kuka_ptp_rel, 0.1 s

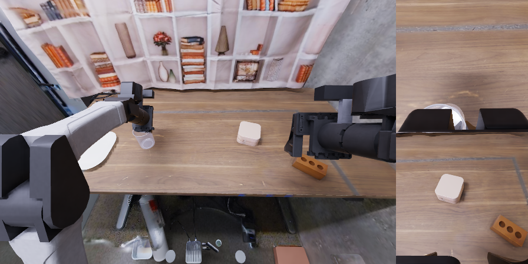R joints 0 73 72 -43 0 1, 335 -252 216, 73 -1 -68, -2 -100 -1, 74. L joints -1 122 102 -31 0 0, 531 240 84, 63 -1 -78, -2 -100 0, 4. Camera 89 22 545, 69 2 -72, 1 -100 -1

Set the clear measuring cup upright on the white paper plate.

L: PTP_REL {A1 0.12, A2 -0.21, A3 1.60, A4 -1.95, A5 0.07, A6 0.10}
L: GRIP(0.0)
